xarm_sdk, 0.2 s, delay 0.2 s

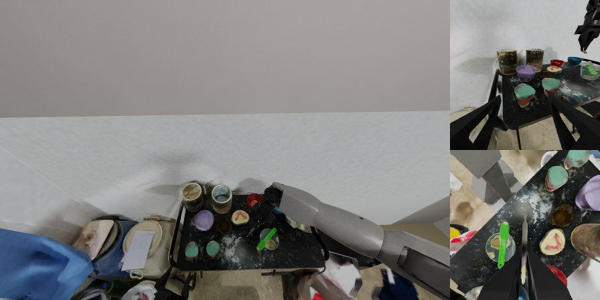R 426 -96 159, -29 28 -92, 69 72 0, 8. L 258 248 107, 96 -28 -5, -28 -96 0, 84. Base. Camera 157 59 897, 74 0 -67, 0 -100 0
right.set_servo_cartesian([425.8, -96.2, 159.1, -179.8, -23.7, 136.2])
right.set_gripper_position(78)
left.set_servo_cartesian([258.2, 248.1, 107.0, 179.1, -86.9, -15.7])
left.set_gripper_position(790)
base.move(0.0, 0.0, 0.0)

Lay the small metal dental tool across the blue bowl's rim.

right.set_servo_cartesian([450.5, -133.2, 159.5, -179.8, -24.2, 135.2])
right.set_gripper_position(0)
left.set_servo_cartesian([258.1, 247.9, 106.8, 178.7, -86.8, -15.2])
left.set_gripper_position(805)
